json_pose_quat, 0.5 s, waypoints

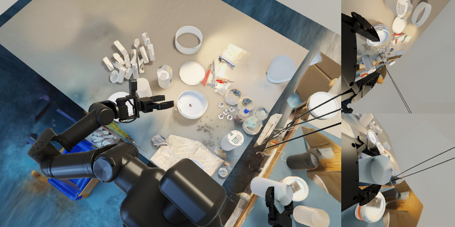R 325 -360 234, 89 40 -23, 28 -87 -41, 90. L 361 281 285, 78 -56 -28, -18 -63 75, 105. Camera 60 57 1280, 23 18 -96, 60 -80 0
{"right": {"position": [0.325, -0.360, 0.234], "rotation": [0.259, -0.783, 0.006, -0.566], "gripper": 0.090}, "left": {"position": [0.361, 0.281, 0.285], "rotation": [0.413, 0.793, 0.114, 0.432], "gripper": 0.105}}

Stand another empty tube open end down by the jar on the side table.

{"right": {"position": [0.315, -0.417, 0.182], "rotation": [0.152, -0.802, -0.098, -0.569], "gripper": 0.070}, "left": {"position": [0.332, 0.414, 0.273], "rotation": [0.179, 0.825, -0.001, 0.535]}}
